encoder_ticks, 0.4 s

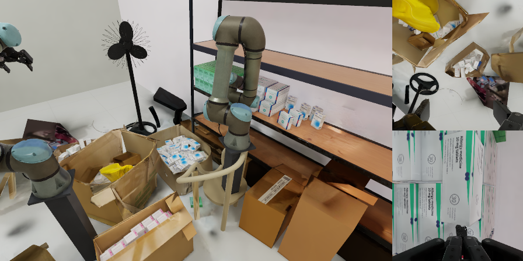R joints 42 -78 156 -229 -109 101, 325 -772 824, 31 -84 -46, 16 -43 89, 1. L joints 72 -127 111 -103 -83 -15, 371 529 1087, 48 -2 -88, 2 100 -2, 87. Camera -802 60 1399, 77 -27 -57, -33 -94 0
2520,1164,3821,-561,805,3193,1,2862,604,3312,881,1103,1878,87

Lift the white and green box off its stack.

2512,1185,3797,-559,812,3189,0,2862,604,3312,881,1103,1878,87
